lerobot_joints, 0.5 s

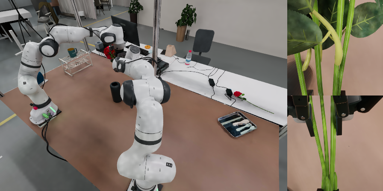R joints 26 29 21 -90 6 151 -25, 572 64 305, 26 52 -81, 89 -45 0, 11. L joints -24 34 -15 -68 8 100 -103, 608 147 307, 0 1 -100, 92 -39 -1, 28. Camera -192 -650 1000, 59 41 -69, 56 -83 -1
{"right_j1.pos": 25.6, "right_j2.pos": 29.4, "right_j3.pos": 20.8, "right_j4.pos": -90.0, "right_j5.pos": 5.7, "right_j6.pos": 150.5, "right_j7.pos": -25.2, "right_grip.pos": 13, "left_j1.pos": -24.0, "left_j2.pos": 34.2, "left_j3.pos": -14.6, "left_j4.pos": -68.0, "left_j5.pos": 8.1, "left_j6.pos": 100.1, "left_j7.pos": -103.3, "left_grip.pos": 31}

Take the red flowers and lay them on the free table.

{"right_j1.pos": 25.8, "right_j2.pos": 29.3, "right_j3.pos": 20.7, "right_j4.pos": -90.2, "right_j5.pos": 5.9, "right_j6.pos": 150.5, "right_j7.pos": -25.6, "right_grip.pos": 0, "left_j1.pos": -24.3, "left_j2.pos": 34.3, "left_j3.pos": -14.4, "left_j4.pos": -67.8, "left_j5.pos": 7.8, "left_j6.pos": 100.0, "left_j7.pos": -103.3, "left_grip.pos": 77}
